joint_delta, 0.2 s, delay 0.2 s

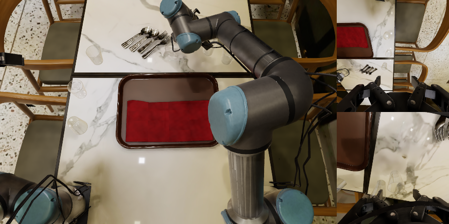R joints 108 -52 78 -118 -125 87, 692 -175 110, 21 -53 -82, 93 36 0, 88. L joints 72 -125 112 -103 -82 -16, 379 438 416, 47 -1 -88, 0 100 -1, 87. Camera 25 -6 978, 35 0 -94, 0 -100 0

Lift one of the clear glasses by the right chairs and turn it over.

R490516524454501488500
